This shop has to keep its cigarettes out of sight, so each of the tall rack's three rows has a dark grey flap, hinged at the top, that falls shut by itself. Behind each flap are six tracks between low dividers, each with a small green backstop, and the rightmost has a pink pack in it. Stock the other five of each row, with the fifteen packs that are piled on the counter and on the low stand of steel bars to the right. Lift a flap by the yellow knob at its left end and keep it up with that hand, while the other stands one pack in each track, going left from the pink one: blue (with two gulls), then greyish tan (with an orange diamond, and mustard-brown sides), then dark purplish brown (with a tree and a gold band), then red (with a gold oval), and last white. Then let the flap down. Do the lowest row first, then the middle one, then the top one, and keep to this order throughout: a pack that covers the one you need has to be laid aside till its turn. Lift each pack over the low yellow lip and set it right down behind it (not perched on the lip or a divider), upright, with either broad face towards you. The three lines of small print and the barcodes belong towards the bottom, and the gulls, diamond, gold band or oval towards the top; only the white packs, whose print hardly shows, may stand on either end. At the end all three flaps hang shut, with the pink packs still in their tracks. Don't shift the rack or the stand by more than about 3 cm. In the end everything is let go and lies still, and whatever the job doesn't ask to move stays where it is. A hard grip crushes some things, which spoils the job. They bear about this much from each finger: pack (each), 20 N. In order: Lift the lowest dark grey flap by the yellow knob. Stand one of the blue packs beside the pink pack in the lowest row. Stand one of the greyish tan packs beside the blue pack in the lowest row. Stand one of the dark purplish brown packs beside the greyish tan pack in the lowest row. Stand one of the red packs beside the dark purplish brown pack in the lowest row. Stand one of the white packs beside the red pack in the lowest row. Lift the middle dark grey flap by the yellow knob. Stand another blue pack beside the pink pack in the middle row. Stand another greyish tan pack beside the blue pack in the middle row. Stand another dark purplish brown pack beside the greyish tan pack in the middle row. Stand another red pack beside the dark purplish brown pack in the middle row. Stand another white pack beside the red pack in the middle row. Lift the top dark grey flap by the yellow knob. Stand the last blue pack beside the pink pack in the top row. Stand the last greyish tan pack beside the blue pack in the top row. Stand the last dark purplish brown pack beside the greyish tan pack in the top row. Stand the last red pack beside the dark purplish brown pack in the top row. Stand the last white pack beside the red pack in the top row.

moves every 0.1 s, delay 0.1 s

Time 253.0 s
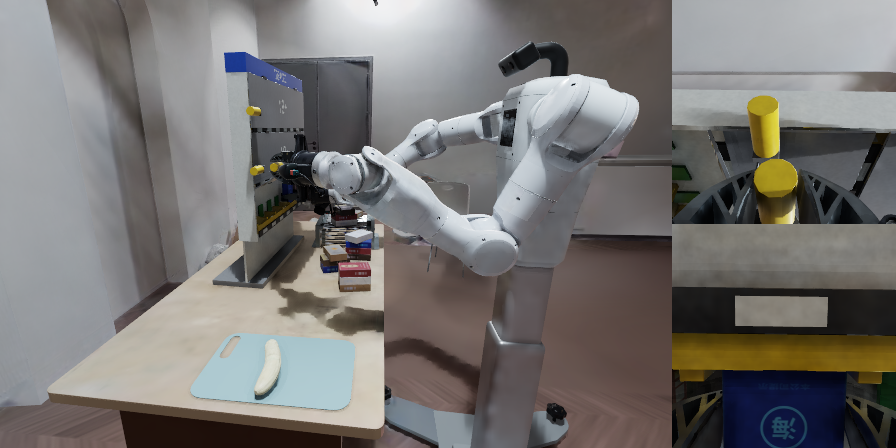C516 R452557567402508517483500401055e581508566 L460521468424500565500400500020e578558427

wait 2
R501501500500500500514
R501501500500500500512
R501500500500500500508
hold
R509495499
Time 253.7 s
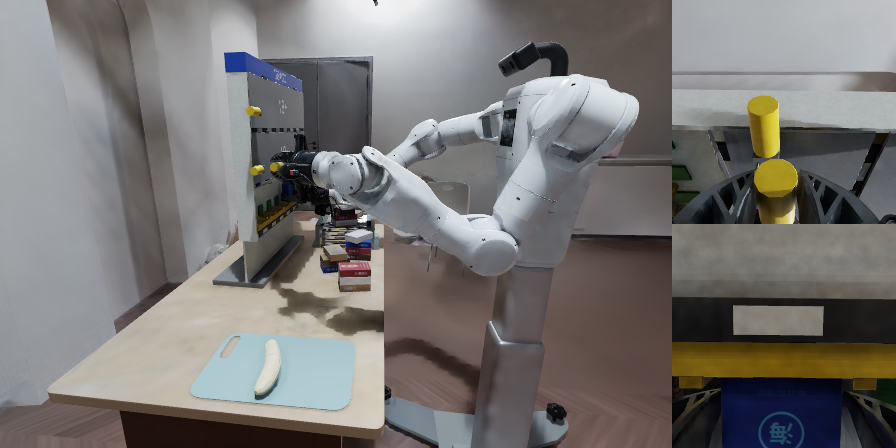C516 R453558566402509516483500401066e581508567 L460521468424500565500400500020e578558427

R519491498
R523490498498500496500
R523491497495500493500
R516491497492500490500
R511495497490500486500
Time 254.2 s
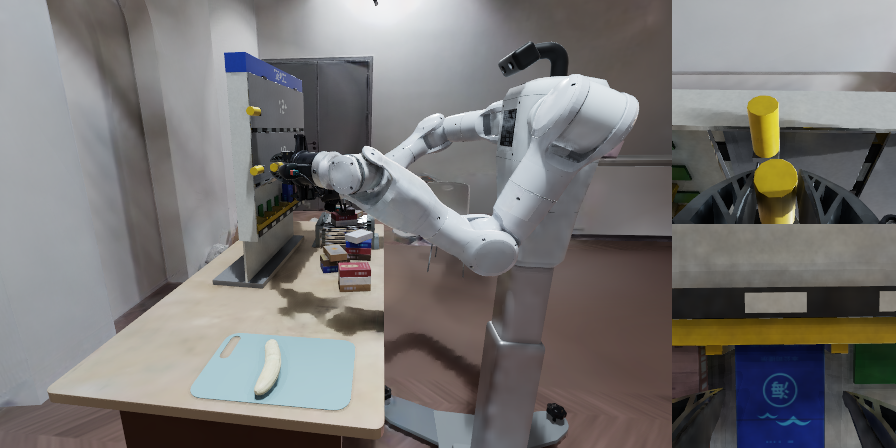C516 R462556565403518516483496401066e588503573 L460521468424500565500400500020e578558427

R508492496490500486500
R507492496490501486500
R508494495489501485500
R509493494489502486500
R510493494490503486500
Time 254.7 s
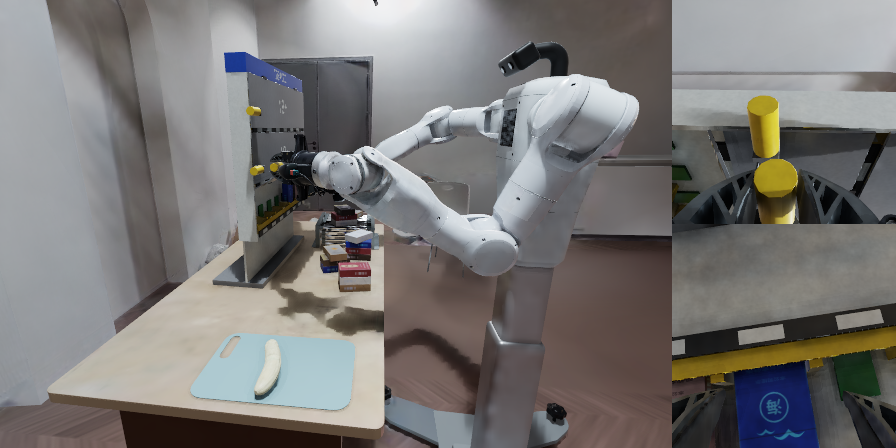C516 R468557562413548511479482404066e594496576 L460521468424500565500400500020e578558427

R511494493490502486500
R512495492490503486500
R513497492490505485500
R513498489490505485500e496499498
R513498487491505486500e494500497
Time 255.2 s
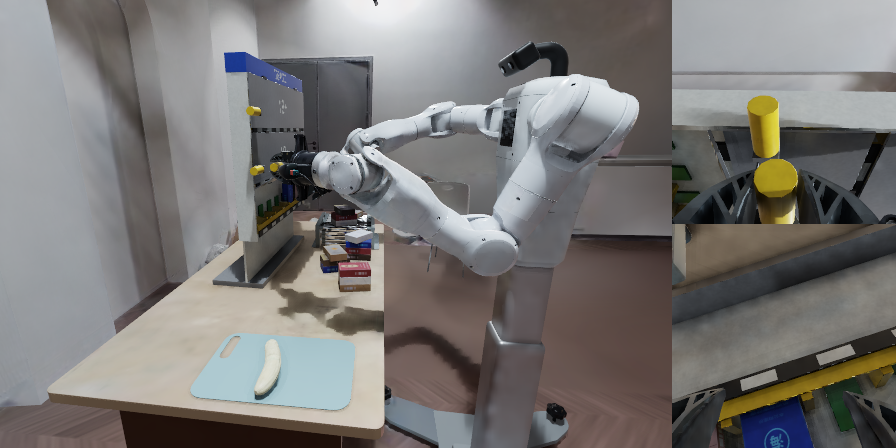C516 R475558557432573504465472410066e594492576 L460521468424500565500400500020e578558427

R515502484491506486500
R516504482491507485500
R515505479492508486500
R515507477493509486500
R515511474494510486500
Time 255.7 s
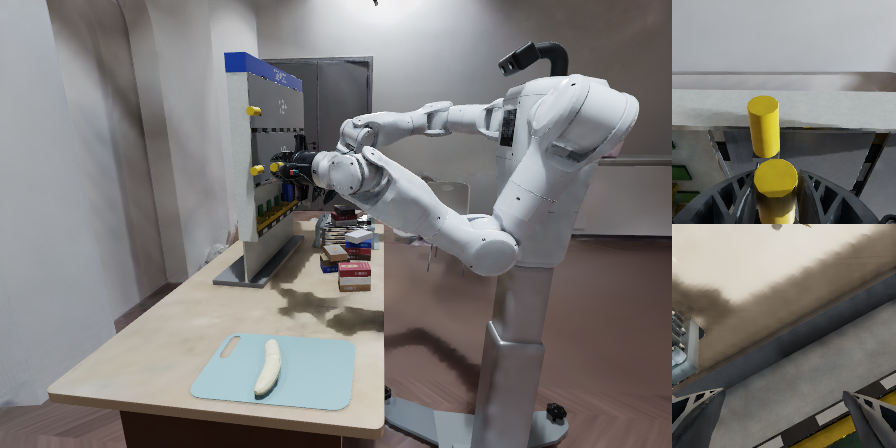C516 R485561548454589498446470422066e589491574 L460521468424500565500400500020e578558427

R514512472495511487500
R508508482497506493500
R507510482499507493500
R511515477498512490500
R508511478498507492500
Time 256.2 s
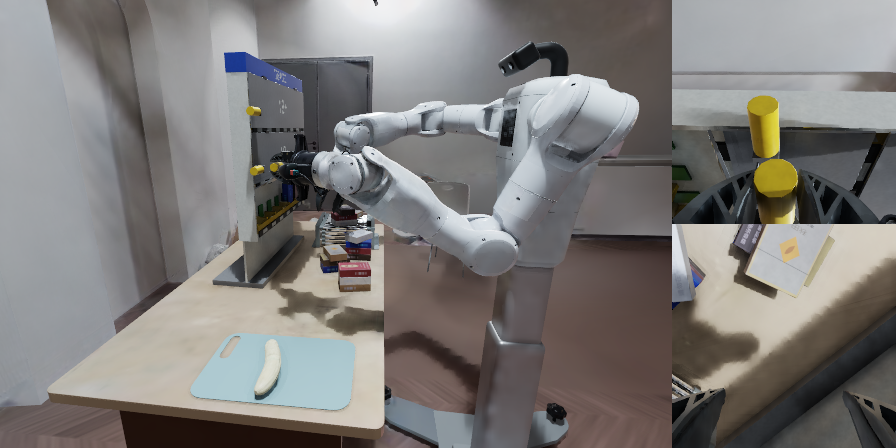C516 R490566539470595498429476434066e583491570 L460521468424500565500400500020e578558427

R507512481500509493500
R509516476501514491500
R507512479500508493500
R505511483501509494500
R505512484503513493500
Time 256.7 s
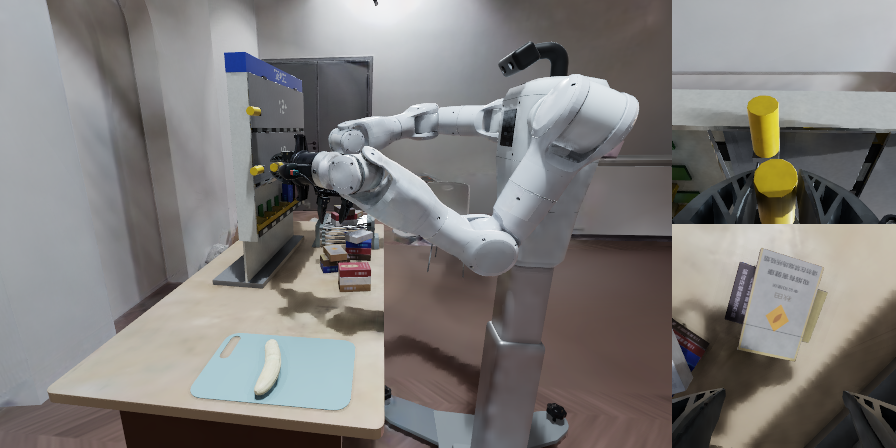C516 R495573527485599501414487450066e574494562 L460521468424500565500400500020e578558427

R505510483502508494500
R504508488502507496500
R504509491502508496500
R504509488502507496500
R502505494502504497500e492493489
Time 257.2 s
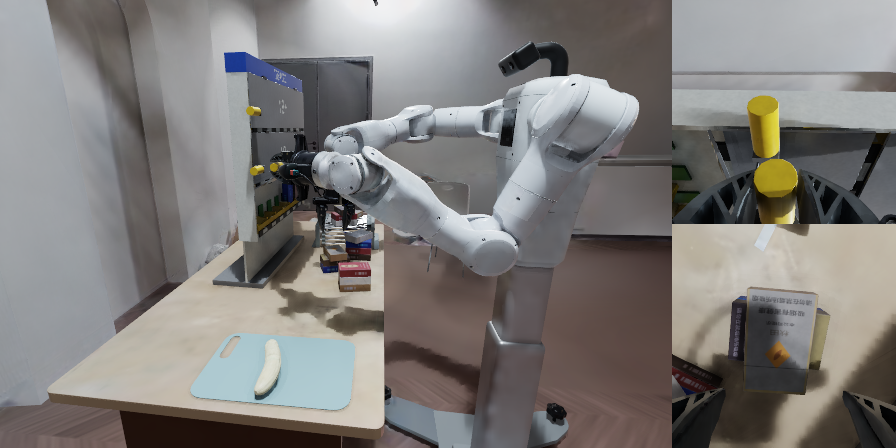C516 R497578520494600506407497465066e568495555 L460521468424500565500400500020e578558427

R501505496e494491492
R498504500502501501500
R500505498
R501506496500501500500
R501507496
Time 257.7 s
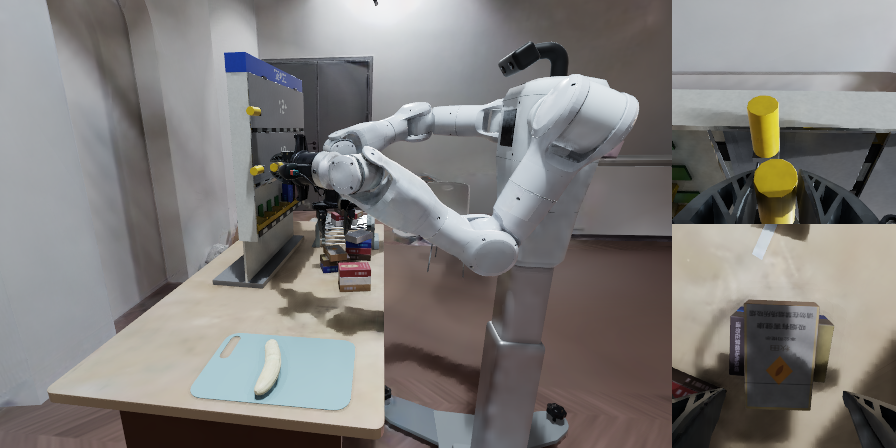C516 R497581518496600508405499468066e565494551 L460521468424500565500400500020e578558427

R501507496500501499500e496497493
R501504498e496495494
R498499501
R498498501
hold
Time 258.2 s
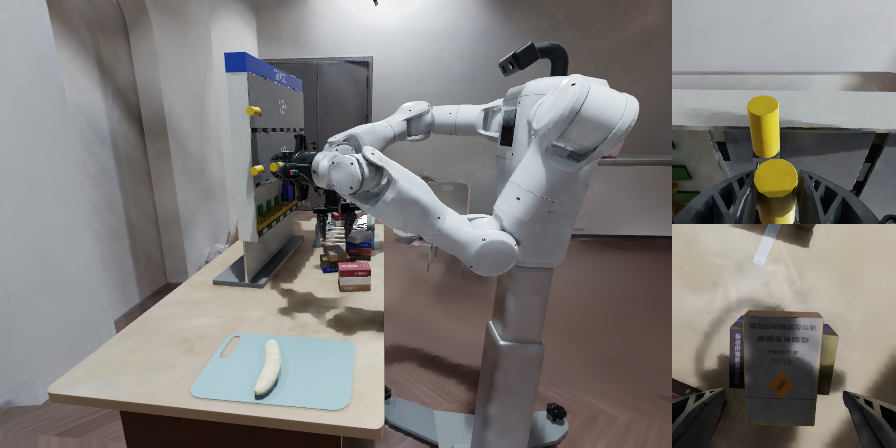C516 R498583517498600508405500469066e564494550 L460521468424500565500400500020e578558427

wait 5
R500510501498501499509
R500521503496501498509
R502526503495501498506
R502523502496501499500
R502518502497501499500
